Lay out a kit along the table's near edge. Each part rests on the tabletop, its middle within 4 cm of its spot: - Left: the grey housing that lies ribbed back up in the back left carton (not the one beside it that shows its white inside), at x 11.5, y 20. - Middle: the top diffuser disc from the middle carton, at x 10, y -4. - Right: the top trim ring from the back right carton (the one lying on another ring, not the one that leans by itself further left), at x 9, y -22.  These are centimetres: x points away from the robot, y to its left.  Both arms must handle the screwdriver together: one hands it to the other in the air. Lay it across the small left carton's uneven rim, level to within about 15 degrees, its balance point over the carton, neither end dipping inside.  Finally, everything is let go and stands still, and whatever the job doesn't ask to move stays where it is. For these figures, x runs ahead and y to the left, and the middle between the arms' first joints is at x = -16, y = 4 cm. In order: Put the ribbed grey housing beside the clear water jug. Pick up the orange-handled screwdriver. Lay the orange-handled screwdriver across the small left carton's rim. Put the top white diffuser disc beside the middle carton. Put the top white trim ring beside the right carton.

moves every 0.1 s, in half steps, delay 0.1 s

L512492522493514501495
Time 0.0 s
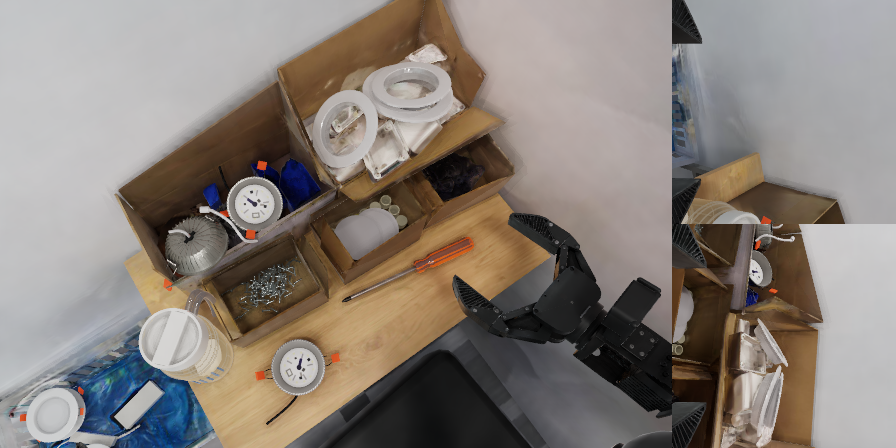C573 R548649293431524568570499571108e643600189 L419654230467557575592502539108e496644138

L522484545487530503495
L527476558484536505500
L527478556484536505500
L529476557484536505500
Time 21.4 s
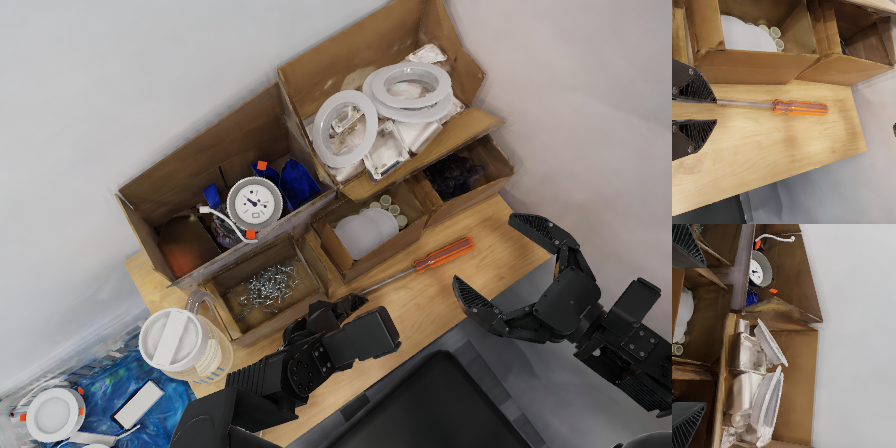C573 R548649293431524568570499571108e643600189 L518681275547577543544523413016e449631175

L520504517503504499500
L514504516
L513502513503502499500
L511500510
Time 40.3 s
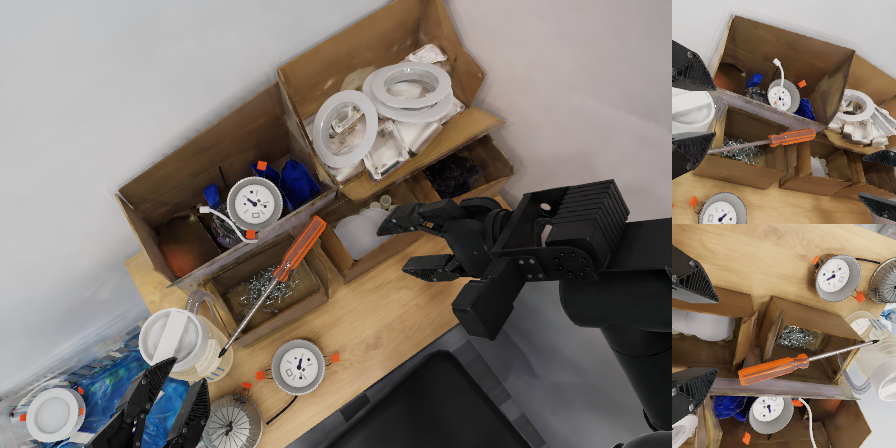C573 R524656291440579515444446562060e615645224 L463643250516560578568551447039e454600115

hold
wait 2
R495508502495500502500e495502502
R487536504484502501500e487508512
R477570506471504499500e476512526
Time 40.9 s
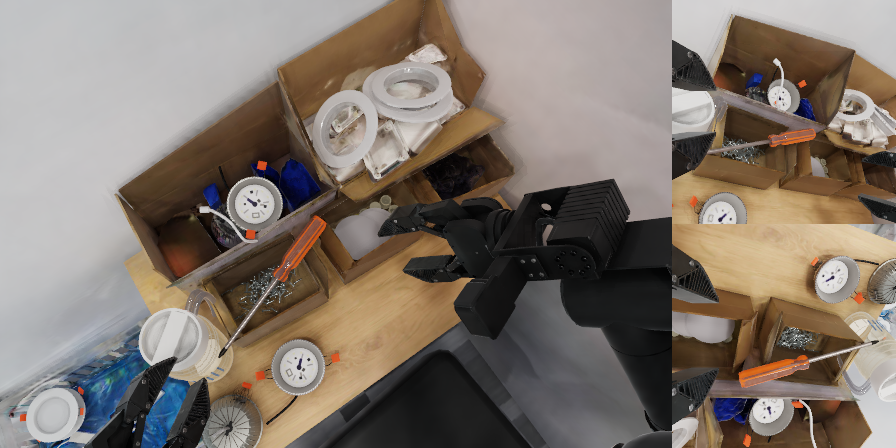C573 R523659292440579511444448565060e613645225 L463643250516560578568551447039e454600115

R463596502458504499500e464516536
R456608498450504497500e455518545
R454610494448504496500e451516549
R455602491451504495500e452514550
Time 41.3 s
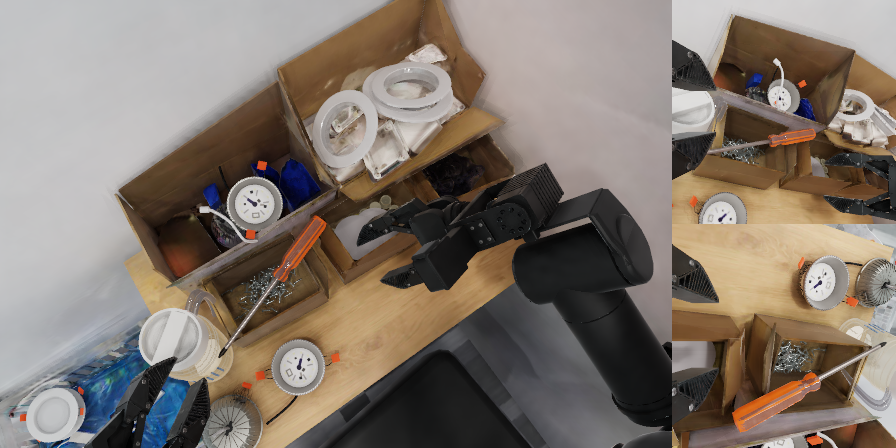C573 R515680291441580486446474580060e607648232 L463643250516560578568551447039e454600115

R462586487456504494500e457510545
R469564486464502495500e464506536
R480536490479502498500e478504522
R491514495492500498500e491502509
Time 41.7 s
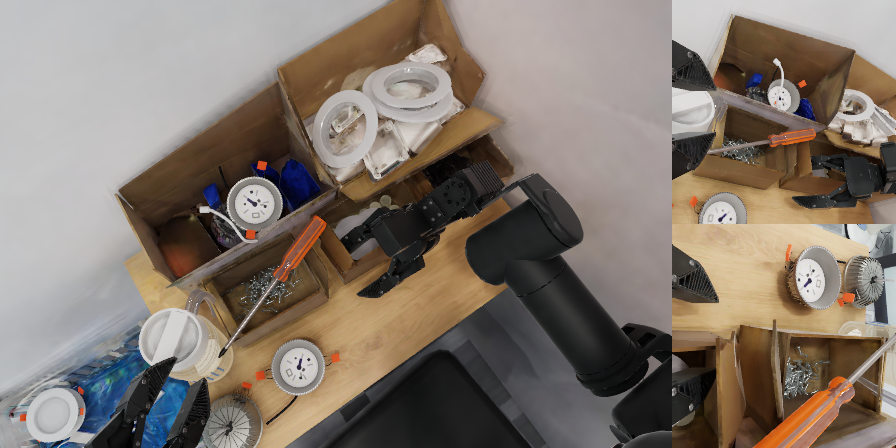C573 R510694289443576468448496585060e600650238 L463643250516560578568551447039e454600115

R496502498
hold
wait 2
R511500510e502500505
R534500531e507498513
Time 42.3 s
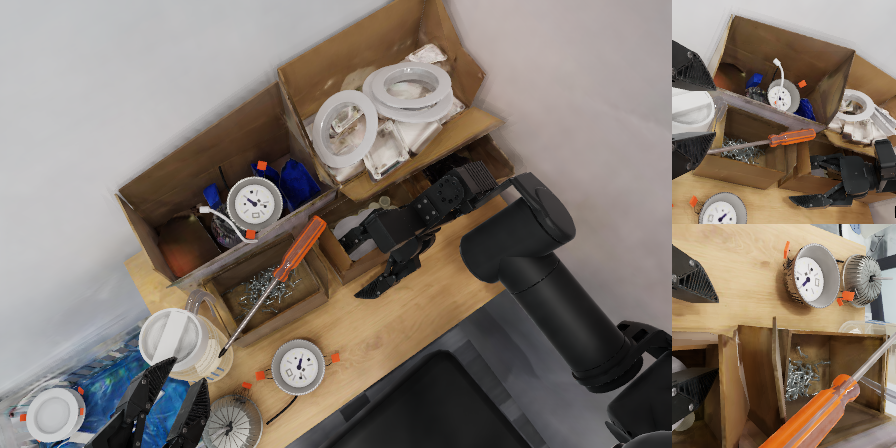C573 R510694289443575467447497585060e600650240 L463643250516560578568551447039e454600115

R543500540e511498514
R527502527e507498508
R507500508
hold
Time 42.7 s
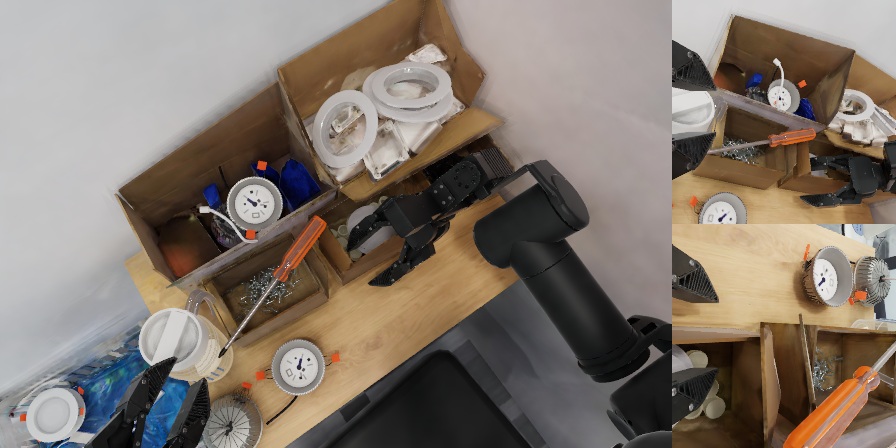C573 R515694293443576467447497585060e601649241 L463643250516560578568551447039e454600115

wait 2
R505494503504500500500e504500496
R517480502514498498500e514498485
R535462502528494498500e529496470
R547446499539490498500e540492457
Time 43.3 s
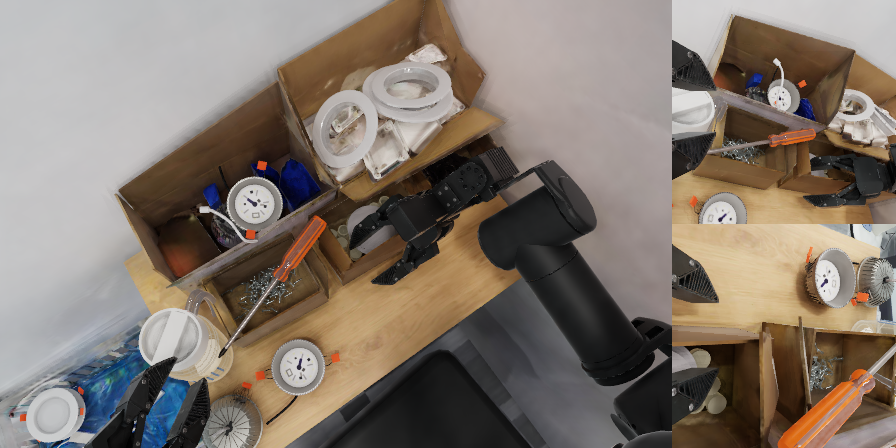C573 R518689294444579474445488583060e604649238 L463643250516560578568551447039e454600115

R557436498545488496500e547488452
R557428493544488493500e547486452
R555430492542490492500e543484455
R545440491535492493500e537484463
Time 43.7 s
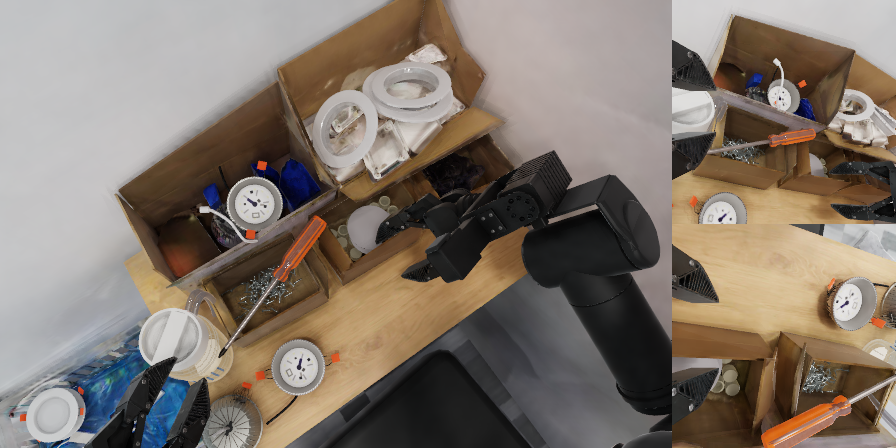C573 R528675294448586496438466570060e611647230 L463643250516560578568551447039e454600115

R529464492521496495500e524488474
R513486496508498497500e510494489
R505498498
hold
